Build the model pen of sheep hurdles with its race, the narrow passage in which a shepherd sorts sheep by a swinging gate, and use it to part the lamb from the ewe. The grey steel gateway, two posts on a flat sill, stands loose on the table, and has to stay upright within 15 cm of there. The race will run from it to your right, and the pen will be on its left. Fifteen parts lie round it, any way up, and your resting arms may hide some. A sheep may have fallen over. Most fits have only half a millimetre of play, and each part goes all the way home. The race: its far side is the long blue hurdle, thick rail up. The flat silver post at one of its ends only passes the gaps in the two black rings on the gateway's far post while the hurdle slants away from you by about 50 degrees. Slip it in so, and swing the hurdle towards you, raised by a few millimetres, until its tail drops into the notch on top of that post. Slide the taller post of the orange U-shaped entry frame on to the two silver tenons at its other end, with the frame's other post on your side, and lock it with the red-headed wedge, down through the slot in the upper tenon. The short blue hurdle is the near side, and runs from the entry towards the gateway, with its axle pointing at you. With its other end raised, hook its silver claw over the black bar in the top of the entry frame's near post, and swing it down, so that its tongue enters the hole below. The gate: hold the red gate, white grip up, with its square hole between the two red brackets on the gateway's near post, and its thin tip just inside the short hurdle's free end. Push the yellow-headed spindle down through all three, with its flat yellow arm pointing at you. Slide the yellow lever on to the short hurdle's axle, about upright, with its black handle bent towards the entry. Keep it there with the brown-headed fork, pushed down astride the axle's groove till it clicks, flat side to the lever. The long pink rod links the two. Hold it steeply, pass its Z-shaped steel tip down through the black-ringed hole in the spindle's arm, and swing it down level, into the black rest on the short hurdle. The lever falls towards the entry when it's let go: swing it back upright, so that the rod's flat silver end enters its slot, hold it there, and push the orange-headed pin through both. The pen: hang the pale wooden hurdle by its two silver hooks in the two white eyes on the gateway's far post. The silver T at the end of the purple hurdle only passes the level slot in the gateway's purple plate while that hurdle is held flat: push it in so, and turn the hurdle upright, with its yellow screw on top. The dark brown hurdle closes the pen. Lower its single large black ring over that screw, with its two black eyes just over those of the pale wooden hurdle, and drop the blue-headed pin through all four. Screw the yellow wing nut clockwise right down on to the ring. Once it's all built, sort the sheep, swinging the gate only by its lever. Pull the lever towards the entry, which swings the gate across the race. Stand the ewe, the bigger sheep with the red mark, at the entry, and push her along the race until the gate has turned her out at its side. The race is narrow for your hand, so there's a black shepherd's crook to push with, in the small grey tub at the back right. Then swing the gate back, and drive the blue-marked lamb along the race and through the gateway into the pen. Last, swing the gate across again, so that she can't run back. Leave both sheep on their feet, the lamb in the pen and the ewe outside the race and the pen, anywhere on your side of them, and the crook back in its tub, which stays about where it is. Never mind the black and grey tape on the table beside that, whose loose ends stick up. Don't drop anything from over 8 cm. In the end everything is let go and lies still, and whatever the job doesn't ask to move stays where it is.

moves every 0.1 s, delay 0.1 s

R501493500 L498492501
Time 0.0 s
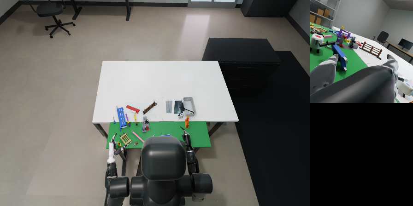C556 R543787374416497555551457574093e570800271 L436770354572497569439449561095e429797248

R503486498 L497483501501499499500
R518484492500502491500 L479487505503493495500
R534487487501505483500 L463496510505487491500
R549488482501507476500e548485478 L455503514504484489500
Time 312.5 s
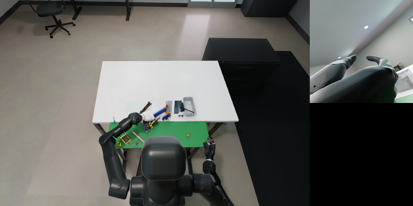C556 R597767357472439574563546562019e606779251 L488783395500600499586500552022e418748343

hold
L500499502
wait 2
L500502502
L500505502
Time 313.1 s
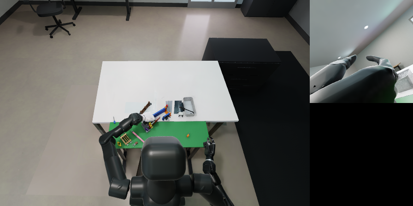C556 R597767357472439574563546562019e606779251 L488784395500600499586501551022e418748343

L499506501
L499507500
L500509499
L500509499
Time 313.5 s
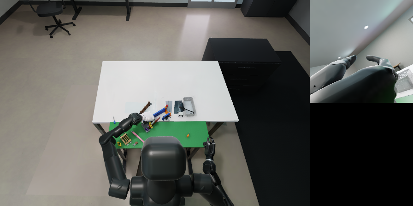C556 R597767357472439574563546562019e606779251 L487785396500600500585500552022e418748343

L500509499
L500509499
L500508499
L501506499500500500475e498497500
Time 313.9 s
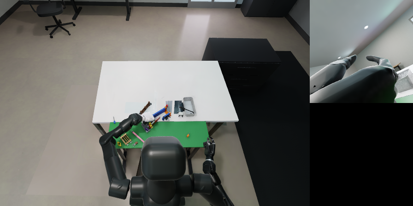C556 R597767357472439574563546562019e606779251 L487787396500600500585500552022e419749342

L501504499500500500475e498497500
L500502498500500500491
L500501499500500500491
L499501499500500500491
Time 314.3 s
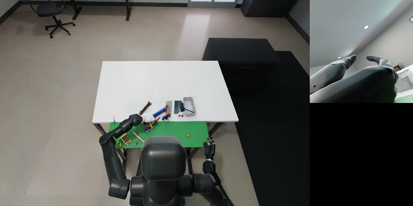C556 R597767357472439574563546562019e606779251 L488789396500600500585500552014e418749342

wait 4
L500501500
L499503499
L499503499500500499492
L499503499499500497492
L499503499499500496492
L499503498499500496492
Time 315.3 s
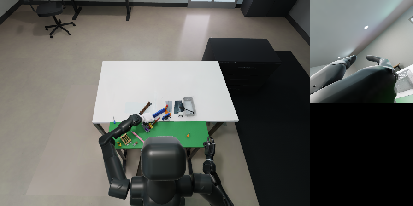C556 R597767357472439574563546562020e606779251 L487789396503600500585498552014e417750342

L499503499499500496492
L499503499499500496492e495498498
L499504499498500500492e498495501
L499504499498500503492
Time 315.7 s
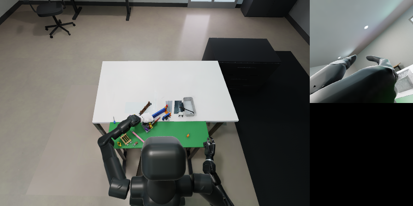C556 R597767357472439574563546562020e606779251 L487789396508600500585493552014e416750341

L500504500499500505492
L500503500499500505492
L500504499498500505492
L500504499498500505492
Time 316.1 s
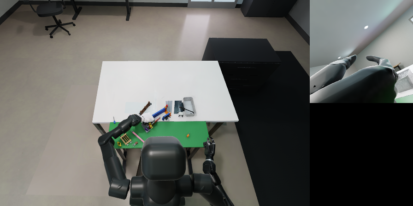C556 R597767357472439574563546562020e606779251 L487789396504600499585497552014e417748342

L500503499500500502492
L500503498501501499492e497497500
L499505498e495498498
L498506497500500499492
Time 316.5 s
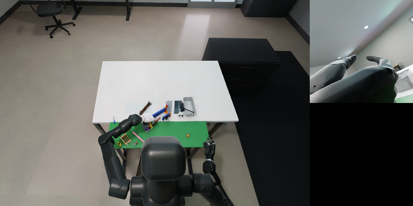C556 R597767357472439574563546562020e606779251 L488789396503600500586498552014e417747342

L499505498
L499505498
L500505498
L500505497
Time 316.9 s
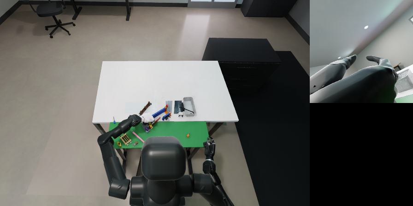C556 R597767357472439574563546562020e606779251 L487789396505600500585496552014e416747342

L500505497
L500505498
L500504498
L500504498
L500501500
L500499501500500500492
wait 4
R493500504501498495500
R486501509501495489500
R479504516500491485500
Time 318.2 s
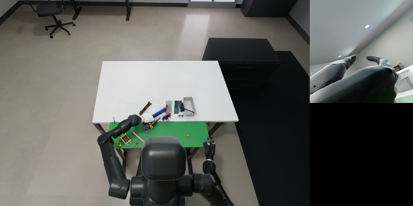C556 R596767358469440574565543563020e606780251 L487789396505600500585495552014e416747342

R475504520501490483500e493513517
R471504525501488479500e492514523
R471505527502489478500
R468504529502487476500
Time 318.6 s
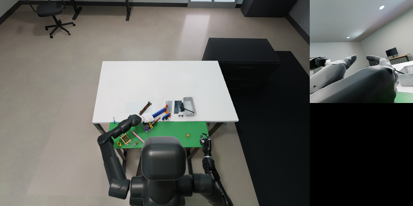C556 R586769363447450568564529571020e605782256 L487789396505600500585496552014e416747342

R467503530502486476500
R466502530502486475500e513496542
R466502530502486475500e512494544
R466501530502486475500
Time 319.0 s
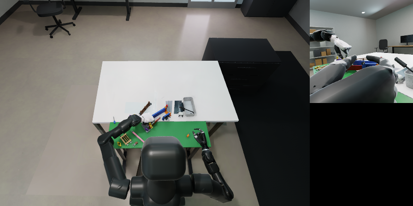C556 R573773373422472556556507582020e609782270 L487789396505600500585496552014e416747342

R466500531502486475500
R466499531502486475500
R466498531503486475500
R465498531503485475500
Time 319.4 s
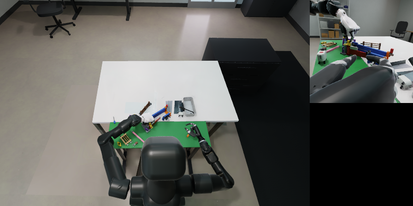C556 R559776383408501539539491592020e613778287 L487789396505600500585496552014e416747342

R465497532503485475500
R464496532503486475500
R464495532504486475500
R463495532504486475500
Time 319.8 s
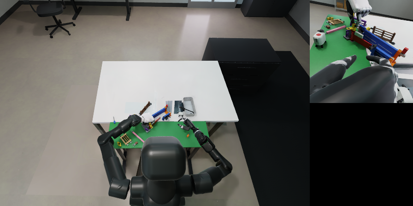C556 R544780394409538519511479597020e612769310 L487789396505600500585496552014e416747342

R463495533503486475500
R460494532503485476500
R460493533504485476500
R460493533504486476500e461459556
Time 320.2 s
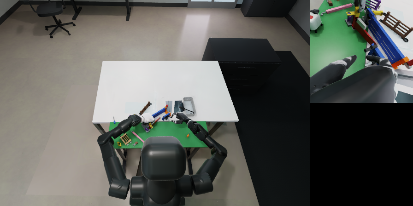C556 R532783405426567503485479597020e604758330 L487789396505600500585496552014e416747342

R459493532504485476500e454458553
R458492532504484475500
R457492532503485475500
R457492529503486477500
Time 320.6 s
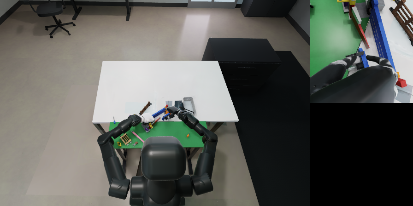C556 R519786415453588492461487591020e587745348 L487789396505600500585496552014e416747342

R458493526503486479500
R465494521503489482500
R470495518503491485500
R479502510502494492500
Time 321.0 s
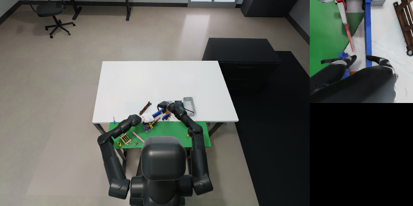C556 R509787423478597489446497584020e564736357 L487789396505600500585496552014e416747342

R487509504501498496500
R494508500
R500504501
hold
